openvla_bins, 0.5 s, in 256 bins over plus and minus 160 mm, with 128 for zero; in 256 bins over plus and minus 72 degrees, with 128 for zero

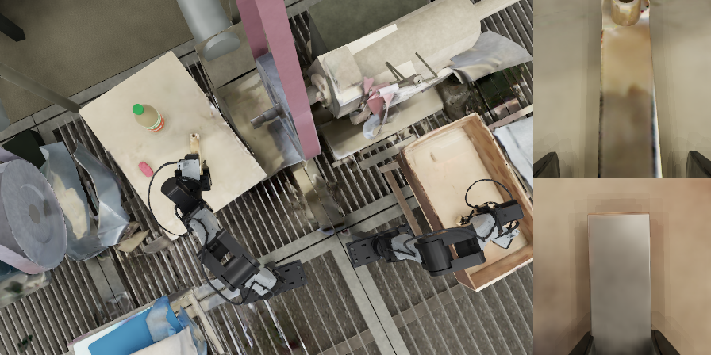R 658 160 1463, 31 24 92, -47 88 -7, 27. L -227 -40 1473, -4 -70 71, 100 -7 -1, 60. Camera 1487, 0 -7 -100

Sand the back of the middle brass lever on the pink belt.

128 128 128 128 128 128 188 129 128 128 128 128 127 0
